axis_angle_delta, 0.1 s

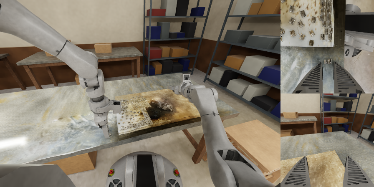R 519 -248 112, 91 -2 -42, -1 -100 2, 119. L 170 211 16, 0 -1 -100, -97 -26 0, 36. Base. Camera -235 24 547, 84 0 -55, 0 -100 0

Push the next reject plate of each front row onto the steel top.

right position: 0.0 0.0 0.0; gripper: 11.9
left position: 0.2 -0.1 0.8; rotation: -0.26 -0.89 -0.37 0.2; gripper: 3.8
base: 0.0 0.0 0.0
